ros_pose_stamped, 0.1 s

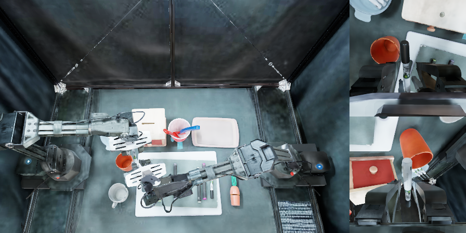R -15 143 154, 53 44 -72, -34 89 30, 13. L 26 153 166, 1 0 -100, 23 -97 0, 28. Camera -239 -4 1061, 42 -1 -91, -1 -100 0
right_pose: {position: {x: -0.0150, y: 0.1430, z: 0.1542}, orientation: {x: -0.115, y: 0.920, z: 0.202, w: 0.315}}
right_gripper: {position: 0.0127}
left_pose: {position: {x: 0.0264, y: 0.1529, z: 0.1659}, orientation: {x: 0.993, y: 0.117, z: 0.003, w: 0.000}}
left_gripper: {position: 0.0283}

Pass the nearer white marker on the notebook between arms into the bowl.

right_pose: {position: {x: -0.0159, y: 0.1429, z: 0.1523}, orientation: {x: -0.112, y: 0.921, z: 0.201, w: 0.315}}
right_gripper: {position: 0.0000}
left_pose: {position: {x: 0.0268, y: 0.1530, z: 0.1666}, orientation: {x: 0.993, y: 0.117, z: 0.003, w: 0.000}}
left_gripper: {position: 0.0000}
